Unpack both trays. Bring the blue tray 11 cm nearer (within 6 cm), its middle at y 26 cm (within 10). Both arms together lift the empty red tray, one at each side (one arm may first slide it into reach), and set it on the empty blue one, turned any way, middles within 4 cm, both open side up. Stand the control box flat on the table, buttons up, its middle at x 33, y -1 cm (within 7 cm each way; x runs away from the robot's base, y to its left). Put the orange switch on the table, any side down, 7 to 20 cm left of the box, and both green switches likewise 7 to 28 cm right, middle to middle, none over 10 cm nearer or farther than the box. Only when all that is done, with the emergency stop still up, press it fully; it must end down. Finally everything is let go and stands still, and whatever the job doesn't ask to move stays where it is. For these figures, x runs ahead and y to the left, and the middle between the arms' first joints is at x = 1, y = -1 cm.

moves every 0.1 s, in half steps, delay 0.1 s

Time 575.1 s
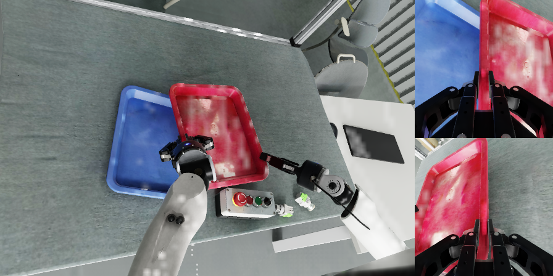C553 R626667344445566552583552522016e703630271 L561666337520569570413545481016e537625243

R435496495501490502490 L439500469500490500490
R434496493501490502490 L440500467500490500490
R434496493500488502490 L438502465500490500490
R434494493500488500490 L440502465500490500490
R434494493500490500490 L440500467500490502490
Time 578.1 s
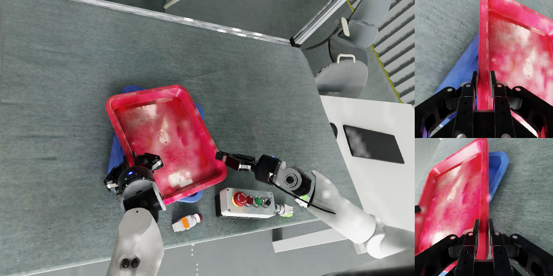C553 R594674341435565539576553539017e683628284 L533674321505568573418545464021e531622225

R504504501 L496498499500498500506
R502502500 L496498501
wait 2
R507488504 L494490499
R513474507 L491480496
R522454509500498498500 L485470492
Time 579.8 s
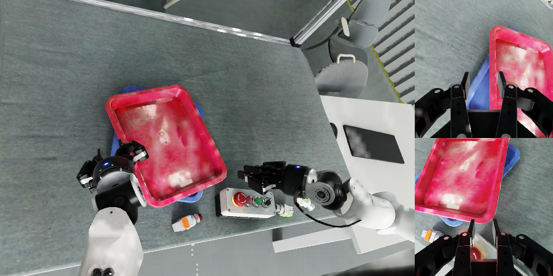C553 R603658323453582534577519561031e691621296 L519658317505568573419545463045e522613220

R502496455504488484500 L473484494
R499492479504492493500 L487492495
R498492483503492495500e493516478 L489494495
R503496480504492493500e491522469 L488494497
R501502471499496494500 L486494497
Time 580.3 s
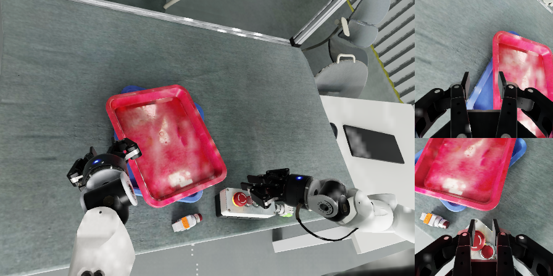C553 R605657316460586533573508568031e689622295 L514655316505568573419545463045e520610219

R501500480499496494500 L490494498
R498496483501494494500 L490494498
R499494487503496497500e492514480 L492496498
R499496485501496496500e492518473 L492496498
R501502478497496495500 L493496496
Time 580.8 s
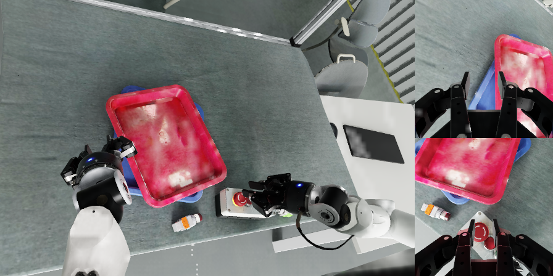C553 R605657312464587533571502571031e687624293 L512654316505568573418545463045e519609219

R499498487 L493496496
R497498495 L497500497
R496498499e496506491
R496498499e496506491
R499500496
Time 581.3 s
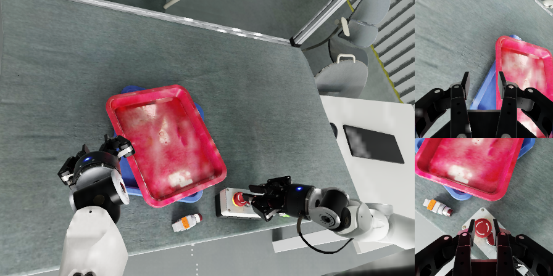C553 R605657310465588532569501572031e687625291 L511653316505568573418545463045e518609219

hold
hold
R500506500500500500469
R500512500500500500469
R500510500500500500481
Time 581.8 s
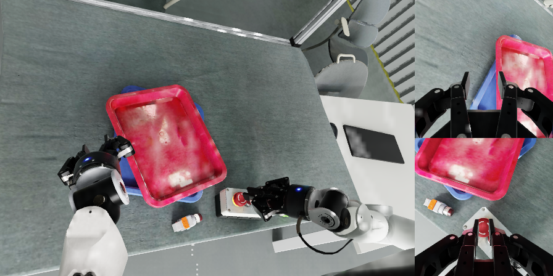C553 R605657310465588532570502572009e687625290 L511653316505568573418545463045e518609219

R500510498
R500512500e501510480
R502512500e501512478
R500514498
R500514498
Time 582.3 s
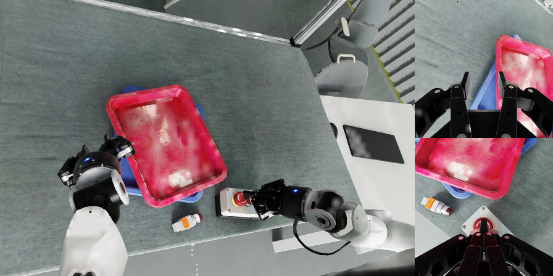C553 R605660310465588532569501572000e687627287 L511653316505568573418545463045e518609219

R500510498
R500510500
R500510500
R500510500
R500510500
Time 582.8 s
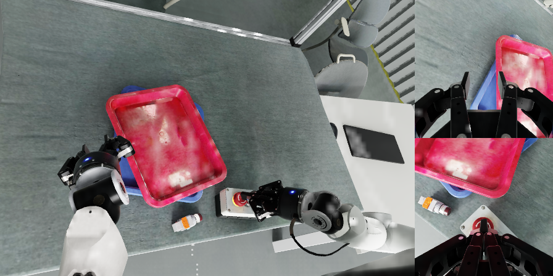C553 R605662310465588532570502572000e687628286 L511653316505568573418545463045e518609219

R500510500
R500510498
R500510498
R500512498
R500500500
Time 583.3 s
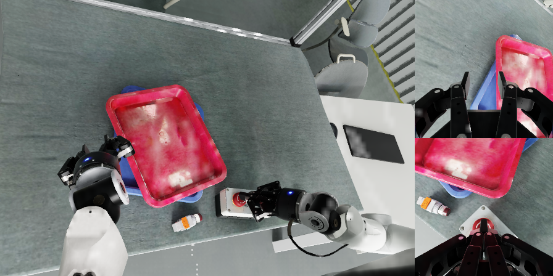C553 R605664310464588532570502572000e688628285 L511653316505568573418545463045e518609219

R500500500500500500500
R500500500
hold
R502476500
R502450500
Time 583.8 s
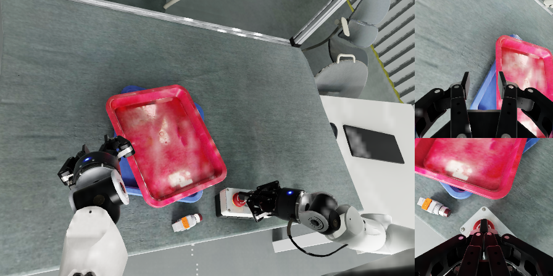C553 R605663310464588532569502572000e687628285 L511653316505568573418545463045e518609219

R499462506
R497486505
hold
hold
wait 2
R510490509501500502540 L500500500500500500540
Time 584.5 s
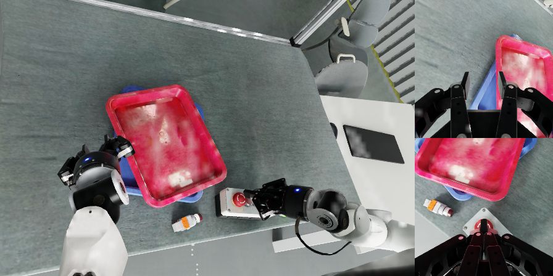C553 R605658310464588532569502572000e687627287 L511653316505568573418545463045e518609219

R521482515503500505540 L500500500500500500540
R539474526507500506540 L500500500500500500530
R548468530508500508540 L500500500500500500511
R554466533508502508540
R556468532508502508532
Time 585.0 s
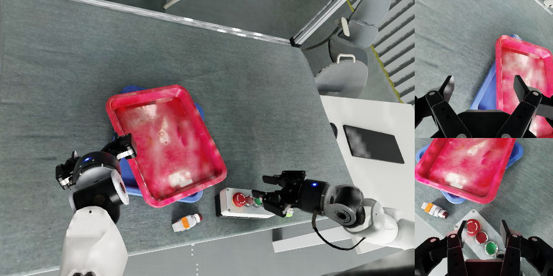C553 R610652314459584536569503572055e694625289 L511653316505568573418545463087e518609219

R556466532508500508516
R556468532509500506505
R537484519505502503500
R531486516503502503500
R531480516503500505500
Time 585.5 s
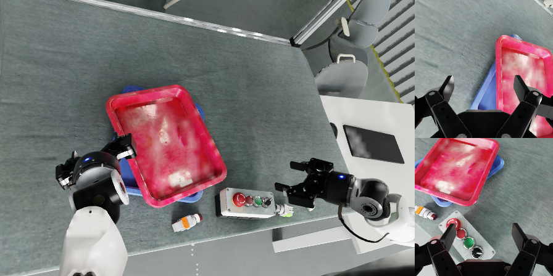C553 R623643322453578541569503572087e709621289 L511653316505568573418545463087e518609219

R534480520505500503500
R522490511
R519492509501500502500
R519490509503500503500
R520492509
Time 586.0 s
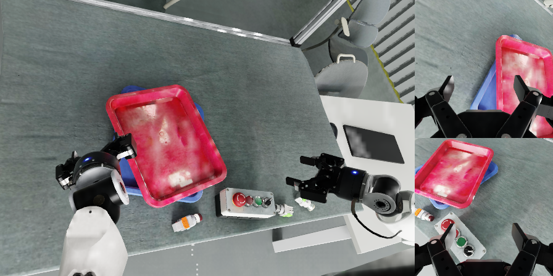C553 R628639325450575544569503573087e716618289 L511653316505568573418545463087e518609219

R515494506501500502500
R513494507
R515496506
R513494507502500500500
R511492507
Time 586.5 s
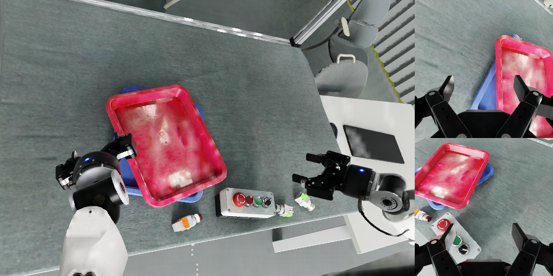C553 R631637327449574544569504572087e719616288 L511653316505568573418545463087e518609219

R510496502502500500500
R506498501e505504489
R504502501
hold
hold
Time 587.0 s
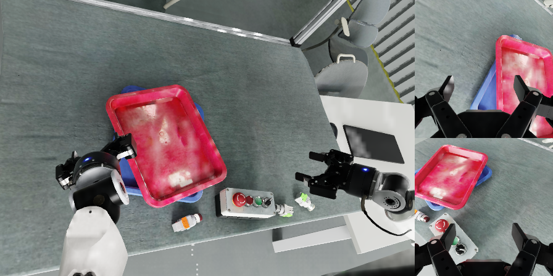C553 R632636328449573546569503573087e721616287 L511653316505568573418545463087e518609219

hold
hold
hold
hold
hold
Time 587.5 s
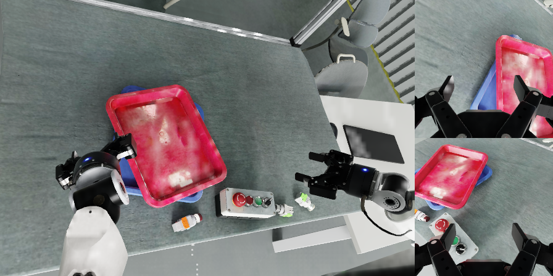C553 R633636328449573545569503573087e721616287 L511653316505568573418545463087e518609219

hold
hold
hold
hold
hold
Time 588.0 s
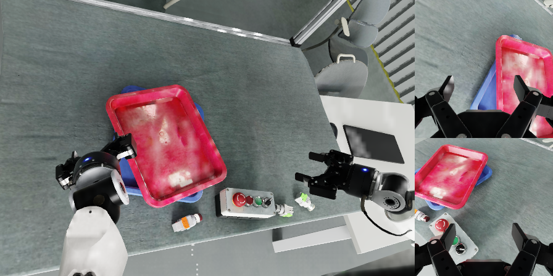C553 R633636328449573545569503573087e721616287 L511653316505568573418545463087e518609219

hold
hold
hold
hold
hold
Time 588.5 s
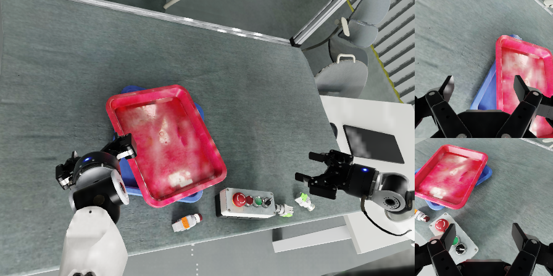C553 R633636328449573545569503573087e721616287 L511653316505568573418545463087e518609219

done
